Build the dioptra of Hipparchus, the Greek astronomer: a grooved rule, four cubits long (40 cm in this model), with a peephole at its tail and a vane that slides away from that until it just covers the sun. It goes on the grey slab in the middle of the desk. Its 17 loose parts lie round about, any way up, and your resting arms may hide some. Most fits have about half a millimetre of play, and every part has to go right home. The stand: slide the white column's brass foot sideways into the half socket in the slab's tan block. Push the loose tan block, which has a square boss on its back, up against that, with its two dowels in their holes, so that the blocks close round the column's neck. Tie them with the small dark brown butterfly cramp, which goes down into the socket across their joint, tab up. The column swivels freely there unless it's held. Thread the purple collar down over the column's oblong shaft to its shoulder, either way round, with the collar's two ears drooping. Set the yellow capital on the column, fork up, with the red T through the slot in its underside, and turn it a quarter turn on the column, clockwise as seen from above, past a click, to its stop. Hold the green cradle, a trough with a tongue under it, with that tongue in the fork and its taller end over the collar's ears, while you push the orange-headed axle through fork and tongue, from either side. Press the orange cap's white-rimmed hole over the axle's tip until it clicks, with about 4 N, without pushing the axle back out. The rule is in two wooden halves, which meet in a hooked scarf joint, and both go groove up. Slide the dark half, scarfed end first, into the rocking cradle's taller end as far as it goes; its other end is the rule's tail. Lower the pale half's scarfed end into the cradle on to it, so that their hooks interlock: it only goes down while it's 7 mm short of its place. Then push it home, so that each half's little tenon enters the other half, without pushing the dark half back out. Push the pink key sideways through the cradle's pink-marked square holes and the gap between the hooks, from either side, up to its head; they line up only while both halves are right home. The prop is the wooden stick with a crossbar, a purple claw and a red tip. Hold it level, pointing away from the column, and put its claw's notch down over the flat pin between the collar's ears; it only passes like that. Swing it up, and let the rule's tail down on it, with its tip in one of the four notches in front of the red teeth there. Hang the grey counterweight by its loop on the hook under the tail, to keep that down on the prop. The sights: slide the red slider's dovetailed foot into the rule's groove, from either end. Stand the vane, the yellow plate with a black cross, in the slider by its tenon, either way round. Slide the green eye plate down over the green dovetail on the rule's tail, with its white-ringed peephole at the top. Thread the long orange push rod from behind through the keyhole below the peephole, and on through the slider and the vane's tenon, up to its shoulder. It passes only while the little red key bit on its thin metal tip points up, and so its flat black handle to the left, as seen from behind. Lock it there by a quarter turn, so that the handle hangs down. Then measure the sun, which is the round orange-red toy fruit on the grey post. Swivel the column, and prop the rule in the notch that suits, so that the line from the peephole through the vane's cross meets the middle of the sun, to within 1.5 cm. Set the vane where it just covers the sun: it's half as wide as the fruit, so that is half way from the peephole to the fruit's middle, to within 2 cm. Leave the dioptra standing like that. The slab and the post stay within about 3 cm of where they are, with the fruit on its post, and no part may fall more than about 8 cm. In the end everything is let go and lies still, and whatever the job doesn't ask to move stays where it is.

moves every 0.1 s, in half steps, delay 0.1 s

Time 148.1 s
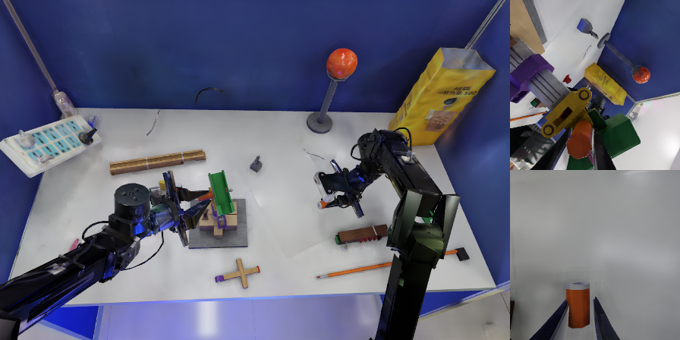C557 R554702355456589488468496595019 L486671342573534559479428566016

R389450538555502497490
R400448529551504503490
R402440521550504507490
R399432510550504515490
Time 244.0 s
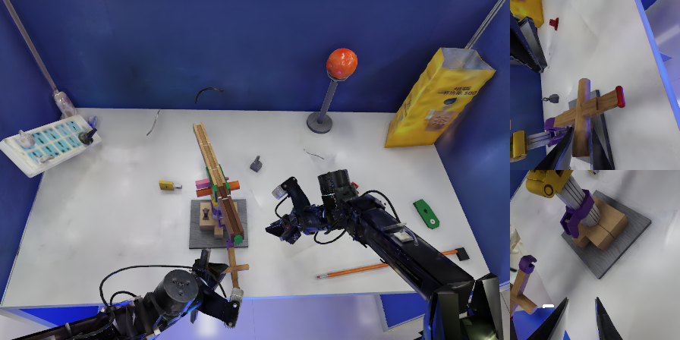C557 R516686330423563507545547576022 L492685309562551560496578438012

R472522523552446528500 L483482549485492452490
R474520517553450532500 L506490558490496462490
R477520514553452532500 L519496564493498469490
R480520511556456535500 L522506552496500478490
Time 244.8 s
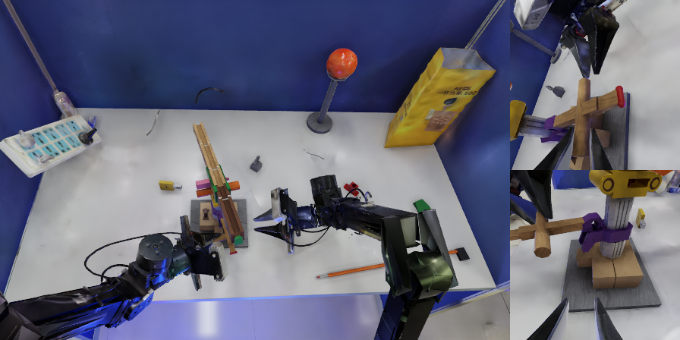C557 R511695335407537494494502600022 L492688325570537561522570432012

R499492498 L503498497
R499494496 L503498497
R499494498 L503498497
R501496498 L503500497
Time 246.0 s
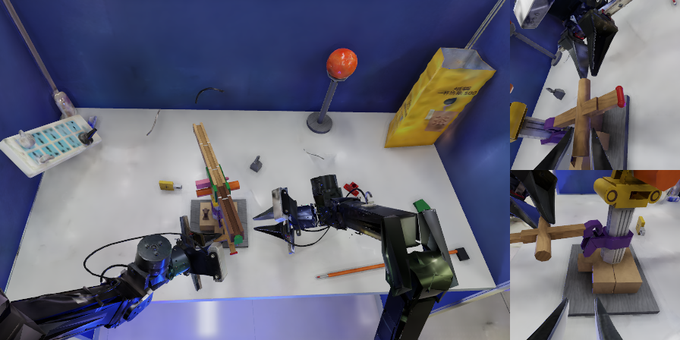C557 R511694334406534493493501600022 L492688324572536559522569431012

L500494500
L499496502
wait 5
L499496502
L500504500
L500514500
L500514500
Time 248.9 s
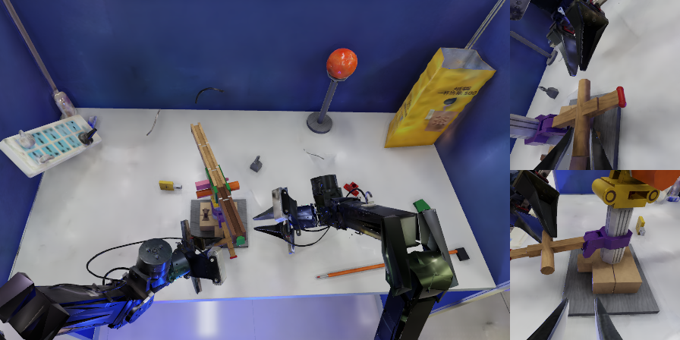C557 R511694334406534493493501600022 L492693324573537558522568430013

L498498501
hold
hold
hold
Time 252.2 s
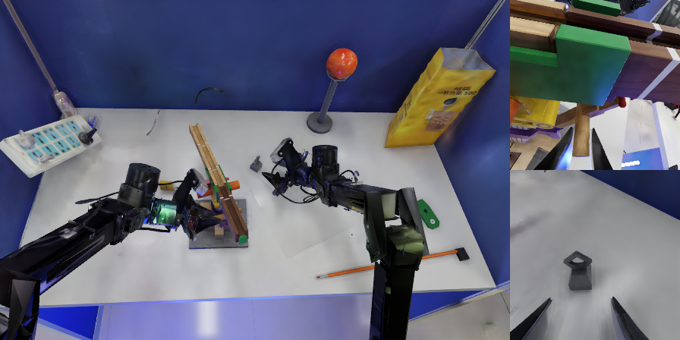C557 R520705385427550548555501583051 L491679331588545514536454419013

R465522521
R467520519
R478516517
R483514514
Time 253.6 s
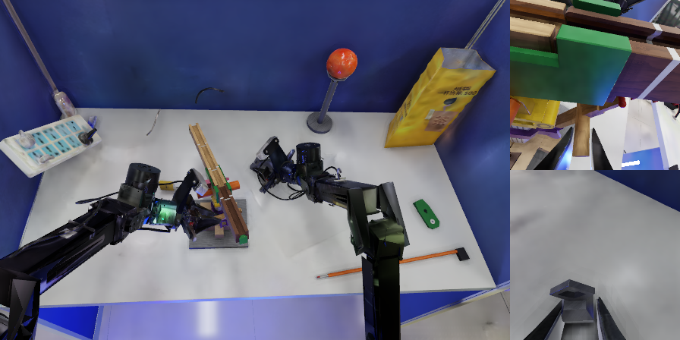C557 R512710389428552546555502584026 L491679331588545514536454419013

R500440500
R498456506505498504490
R498484501
R498490501
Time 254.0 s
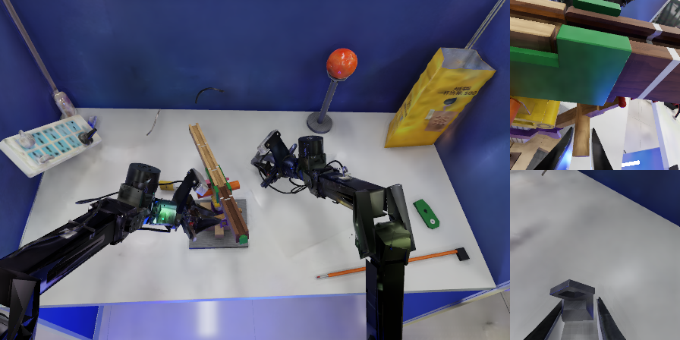C557 R512703389428552546555502584026 L491679331588545514536454419013

R496488501
R496488501
R496488501
R498490501
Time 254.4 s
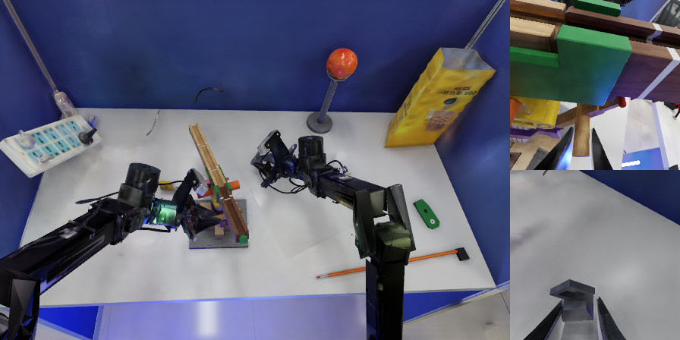C557 R512703389427552545554503584026 L491679331588545514536454419013

R499490502
R499492502
R499494502
R499494502
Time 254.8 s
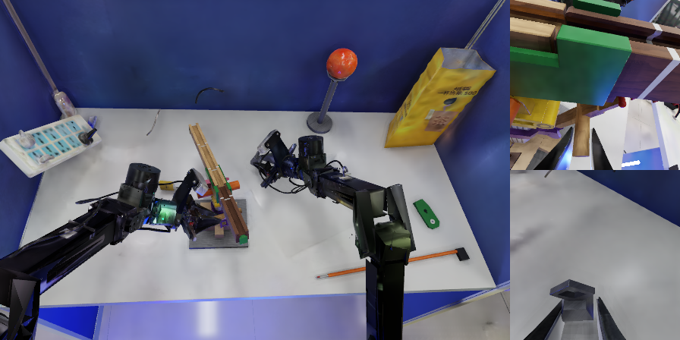C557 R512703389427551545554502584026 L491679331588545514536454419013

R499496502
hold
hold
hold
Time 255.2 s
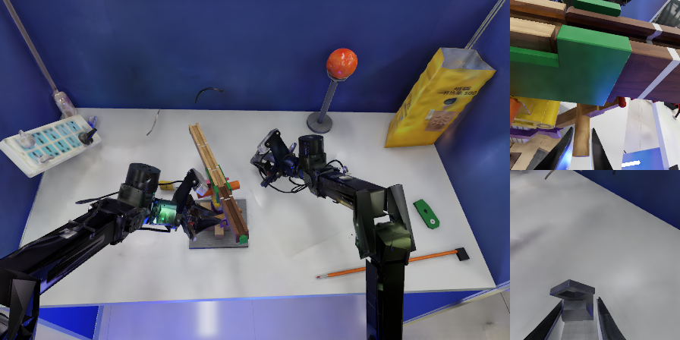C557 R512702389427551546554502584026 L491679331588545514536454419013

R501464475494506498490
R502428451487510494490
R506410431483514493490
R507424419479516492490
R518450410476518491490
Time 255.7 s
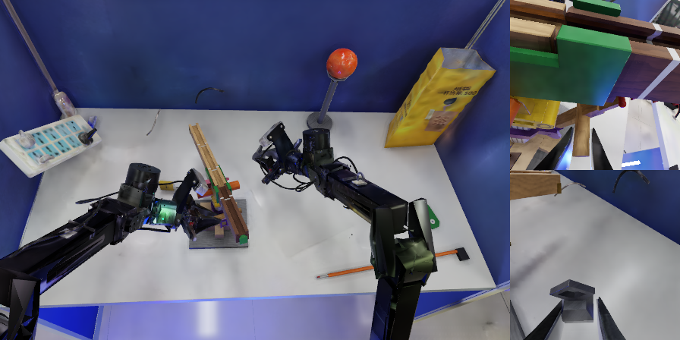C557 R512684379431555547559506580026 L491679331588545514536454419013

R525456407476518489490
R528460404478516489490
R531464401479516487490
R535476396479518487490
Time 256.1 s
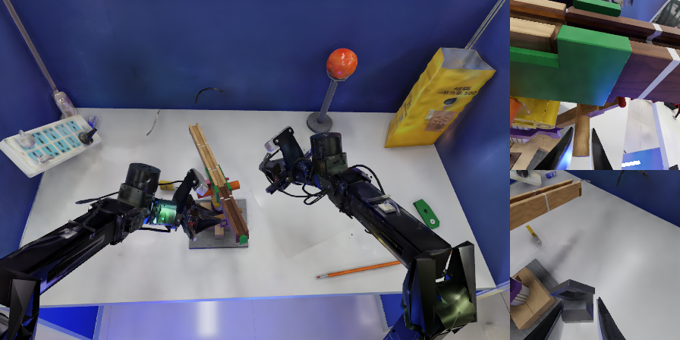C557 R517672361438562547567511574026 L491679331588545514536454419013

R538482394481518488490
R538492392481516488490
R535498389481516486490
R519506385483512487490
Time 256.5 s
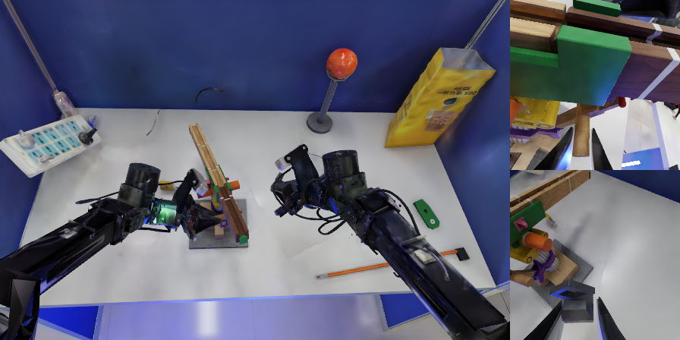C557 R522665341445569547573513567026 L491679331588545514536454419013

R505510383486510490490
R496514386490508493490
R491516389492508493490
R484520393493506494490
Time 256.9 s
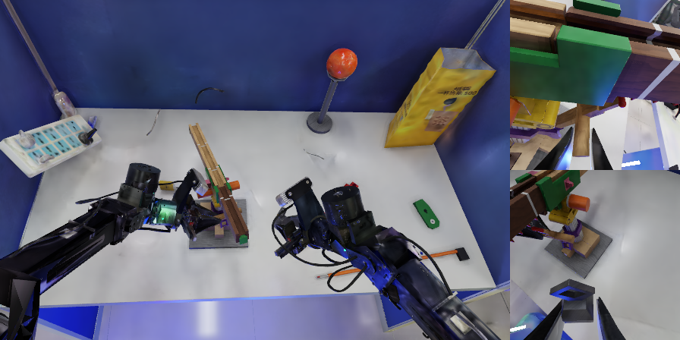C557 R520664318447572545575514565026 L491679331588545514536454419013

R481522396495508494490
R449520433497508495490
R421516470498510493490
R427514508501510496490
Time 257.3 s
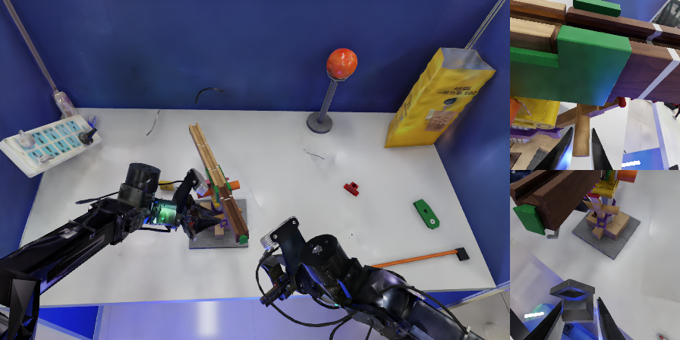C557 R509667302448574542574516566026 L491679331588545514536454419013

R446508528504510499490
R477506529505510497490
R493506517506506495490
R503504509504504495490
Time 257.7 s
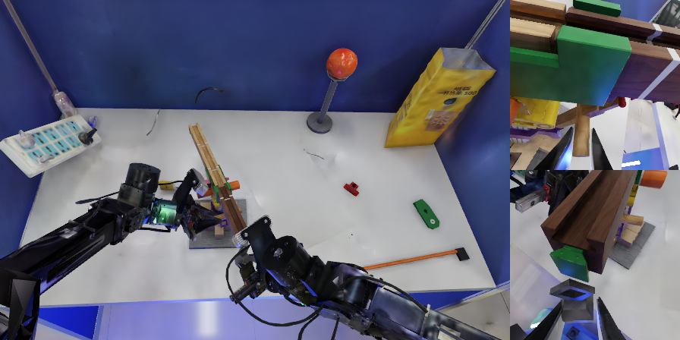C557 R502667304447573543575517564026 L491679331588545514536454419013

R503504509504504495490
R503506509504504495490
R505508510504504495490
R504504507503504497490
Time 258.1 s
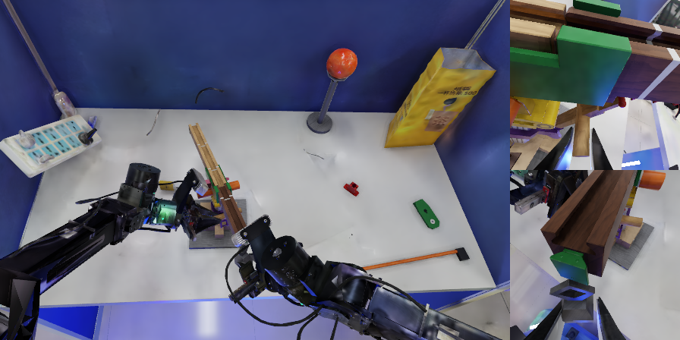C557 R502667305449573544576515563026 L491679331588545514536454419013

R503504505
R501504502
hold
hold
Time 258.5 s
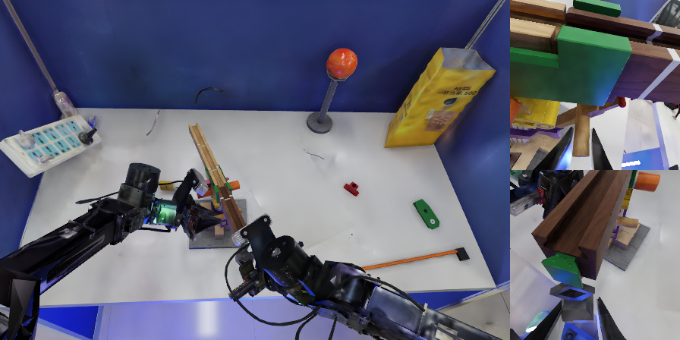C557 R502668305450573545577514562026 L491679331588545514536454419013

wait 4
R502502501
R498504508
R496504513
R494500513
R493502508502498501490
R494504507
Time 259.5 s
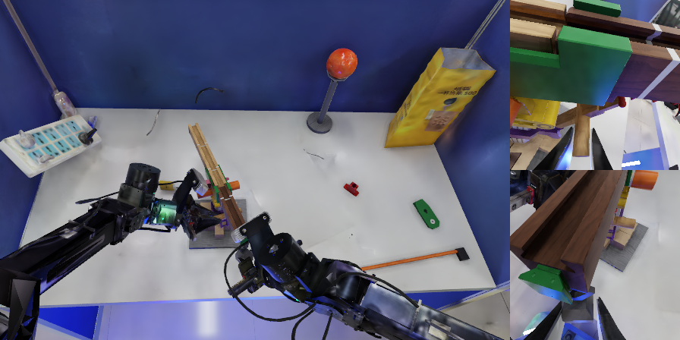C557 R502669307451574546578513562026 L491679331588545514536454419013

R496508505
R497512503
R498508501
hold
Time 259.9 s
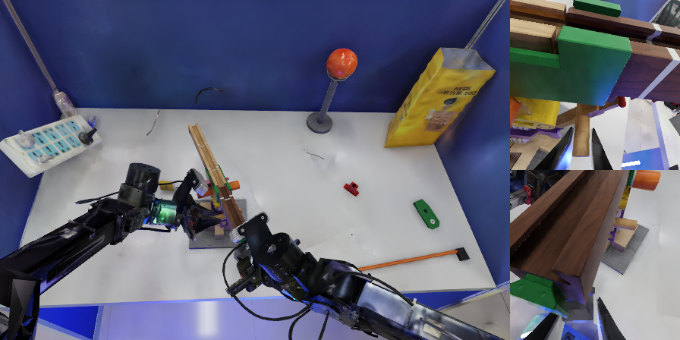C557 R502671308451573547578513562026 L491679331588545514536454419013

hold
hold
R499512496508498502490
R502520494513498504490
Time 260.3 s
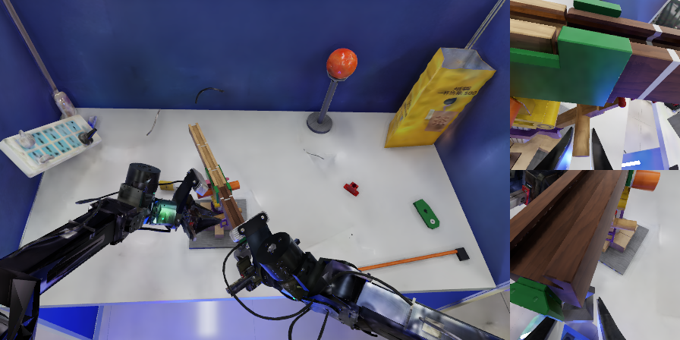C557 R501671308450572547577513562026 L491679331588545514536454419013

R504518495516500503490
R502510501515502505490
R499508502513502504490
R499512502512502503490
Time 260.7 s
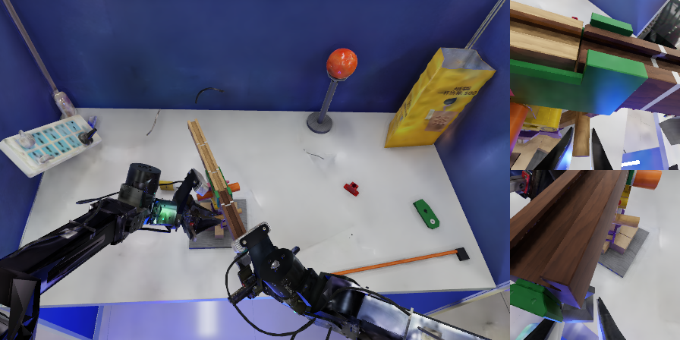C557 R502675307448567553577509563026 L491680331588545513536454419013

R501512502512500503490
R501508502510500503490
R501502502506500502490 L498498501500504500490
L496498501500510500490
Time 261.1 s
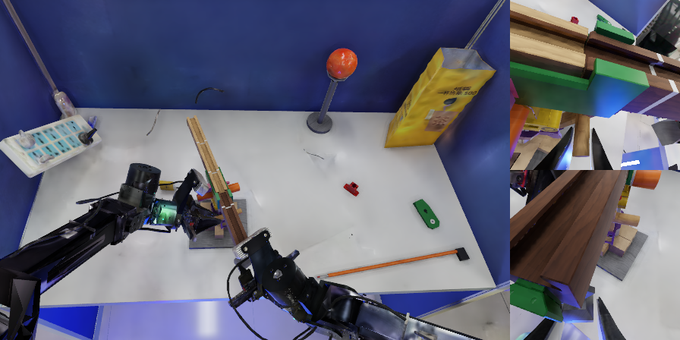C557 R502677307447563556577508564026 L491680331588545513535454419013

L496500501500508500490
hold
hold
hold
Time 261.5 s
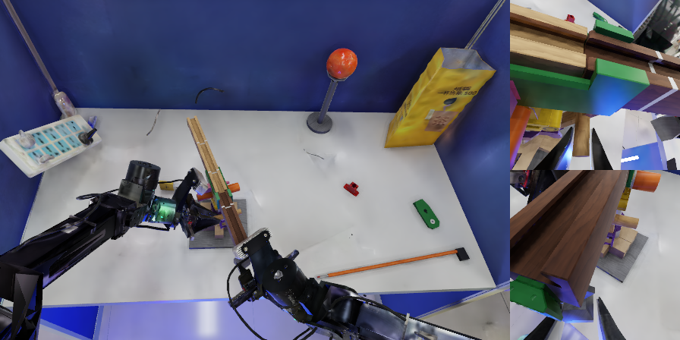C557 R502677308446563557576508564026 L491679331589545510532454417013

R502506501504502499490
R500510500508500502490
R498512501510500503490
R496510501509498505490
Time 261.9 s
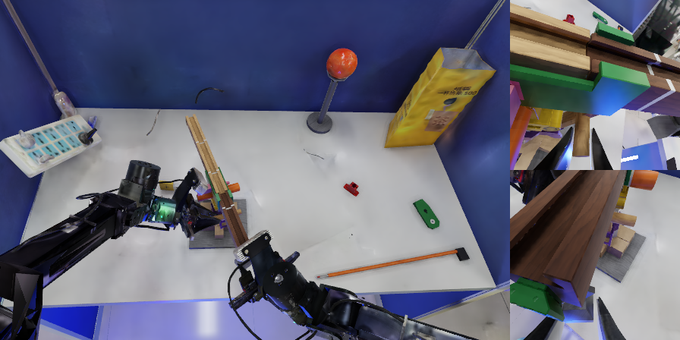C557 R502679308447560559577505564026 L491679331589545509532454417013

R495508503509498505490
R496510501510498503490
R496510501510500503490
R495510503509500505490
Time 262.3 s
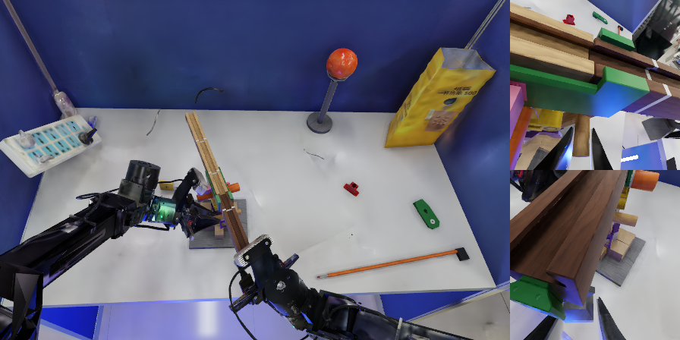C557 R502681308445556562576503564026 L491679331589545509532454417013

R497510503507500504490
R497510503507500504490
R499514504506500502490 L502500499506500502490
R499516502506500500490 L503502497510500503490
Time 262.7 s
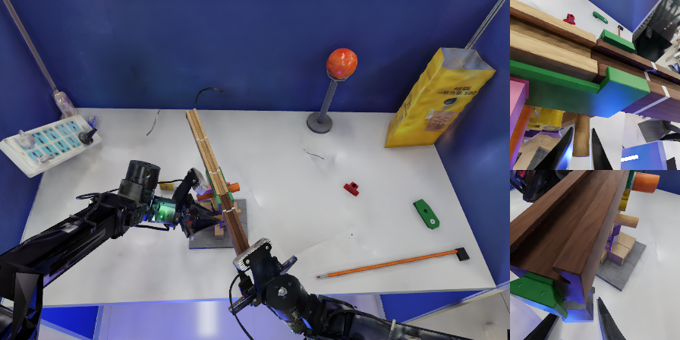C557 R501682309443551565576503565026 L490680331589545510532454417012

R502514501 L503500497510500503490
R502510501 L503500497506500502490
R504508501
R504508501
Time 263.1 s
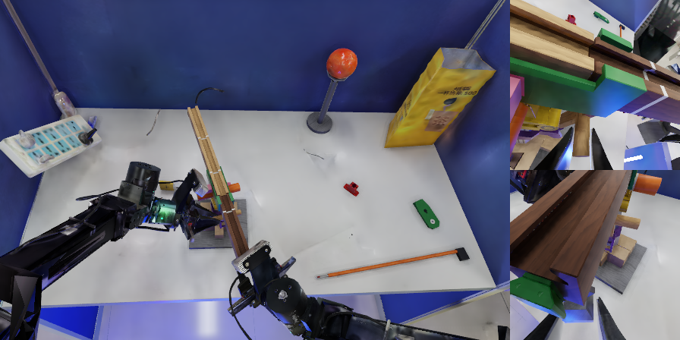C557 R501683309443549566576502565026 L490680331588545511533456416012

R504508499
R502508499
R502508499
R504508499
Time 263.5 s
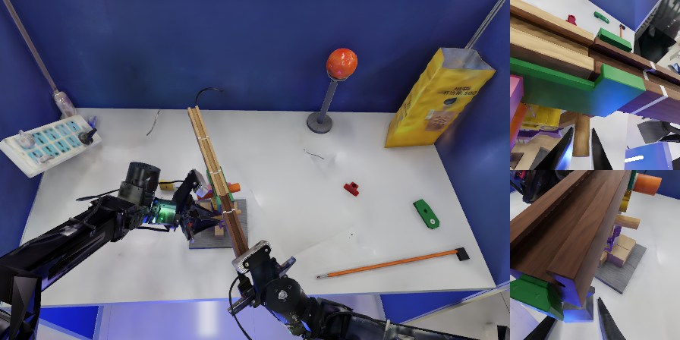C557 R501683309443549566576501565026 L491680331588545511533457416012

R502506499
R502506499
R502506499
R501506498
R501504498
R501504498
R501504498
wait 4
R501500498
R499498498500500500490
R498498499500500500514
R499498502499500502512
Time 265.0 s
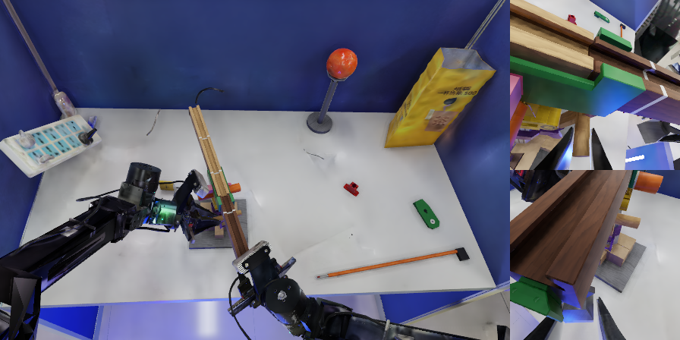C557 R501684308444551566576500565029 L491680331588546512533458415012

R498492501501500504508
R493480504503500509500
R492478506505500510500
R493480504504500507500
